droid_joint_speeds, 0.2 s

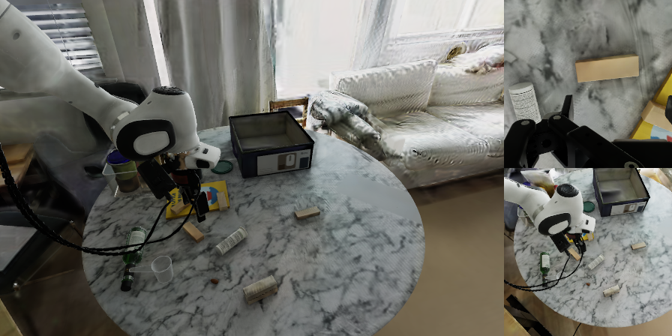R joints 6 23 -15 -121 9 144 0, 571 -98 70, -2 -1 -100, 29 96 -1, 88. Camera 230 -571 602, 65 51 -57, 60 -80 -2

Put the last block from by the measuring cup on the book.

[-0.04, 0.07, 0.03, -0.01, 0.03, 0.07, -0.06, 0.01]
